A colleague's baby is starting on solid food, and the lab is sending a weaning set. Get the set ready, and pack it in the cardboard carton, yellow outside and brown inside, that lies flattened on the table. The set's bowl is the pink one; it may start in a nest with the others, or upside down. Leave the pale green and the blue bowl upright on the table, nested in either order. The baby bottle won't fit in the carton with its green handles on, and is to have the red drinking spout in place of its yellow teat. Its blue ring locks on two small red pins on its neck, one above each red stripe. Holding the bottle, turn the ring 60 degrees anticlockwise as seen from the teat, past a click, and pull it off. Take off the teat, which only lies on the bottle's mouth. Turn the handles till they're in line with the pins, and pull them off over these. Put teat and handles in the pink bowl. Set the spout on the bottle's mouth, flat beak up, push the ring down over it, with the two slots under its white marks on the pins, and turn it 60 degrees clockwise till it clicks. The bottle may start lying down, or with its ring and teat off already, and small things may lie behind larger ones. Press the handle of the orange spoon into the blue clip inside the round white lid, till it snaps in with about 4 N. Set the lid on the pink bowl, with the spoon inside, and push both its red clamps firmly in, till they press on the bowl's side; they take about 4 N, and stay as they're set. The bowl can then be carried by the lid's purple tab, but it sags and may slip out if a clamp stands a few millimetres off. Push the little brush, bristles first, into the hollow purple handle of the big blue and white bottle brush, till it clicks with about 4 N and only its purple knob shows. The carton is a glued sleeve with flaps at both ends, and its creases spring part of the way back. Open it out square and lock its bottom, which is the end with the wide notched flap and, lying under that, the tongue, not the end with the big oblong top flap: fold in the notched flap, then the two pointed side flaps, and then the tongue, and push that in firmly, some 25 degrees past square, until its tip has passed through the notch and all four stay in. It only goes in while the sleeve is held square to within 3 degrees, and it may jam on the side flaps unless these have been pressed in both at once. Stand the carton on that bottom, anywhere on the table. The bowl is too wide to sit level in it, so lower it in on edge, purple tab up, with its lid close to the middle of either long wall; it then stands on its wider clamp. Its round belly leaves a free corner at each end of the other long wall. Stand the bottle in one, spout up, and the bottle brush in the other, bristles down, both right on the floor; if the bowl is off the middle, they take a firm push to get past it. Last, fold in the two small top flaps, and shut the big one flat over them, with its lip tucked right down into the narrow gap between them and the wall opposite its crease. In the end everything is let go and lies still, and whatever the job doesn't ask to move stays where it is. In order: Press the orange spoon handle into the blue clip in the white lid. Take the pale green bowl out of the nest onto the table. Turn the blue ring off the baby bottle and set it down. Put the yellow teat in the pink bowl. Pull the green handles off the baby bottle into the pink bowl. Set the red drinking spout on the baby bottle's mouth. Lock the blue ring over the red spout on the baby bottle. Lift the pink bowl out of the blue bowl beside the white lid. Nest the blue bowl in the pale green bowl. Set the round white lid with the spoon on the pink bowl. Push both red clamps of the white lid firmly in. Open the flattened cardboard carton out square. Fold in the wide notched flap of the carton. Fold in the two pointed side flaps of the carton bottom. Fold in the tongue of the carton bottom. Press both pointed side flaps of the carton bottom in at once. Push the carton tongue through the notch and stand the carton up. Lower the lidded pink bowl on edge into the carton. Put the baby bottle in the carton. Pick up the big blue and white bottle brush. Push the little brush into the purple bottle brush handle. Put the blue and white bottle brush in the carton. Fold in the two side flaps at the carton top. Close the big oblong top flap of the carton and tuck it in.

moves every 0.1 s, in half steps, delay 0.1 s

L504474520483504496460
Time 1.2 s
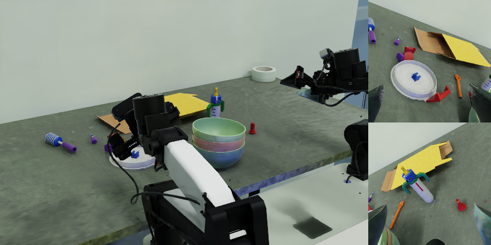C523 R575602558431530565570552550087 L473605491474529592583457537088

L508446537467510489460
L511428567454514488460
L515436587444518486476
L516466603440518489488
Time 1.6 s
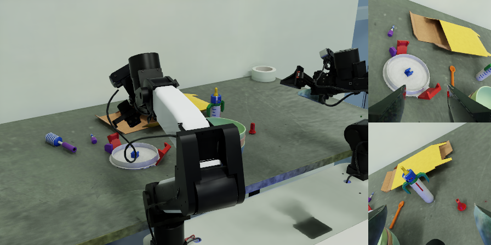C523 R575602558431530565570552550087 L475594501483551585583460540038

L518490609441516492500
L524518609444516496500
L526534607448516497500
L530554600452516498500
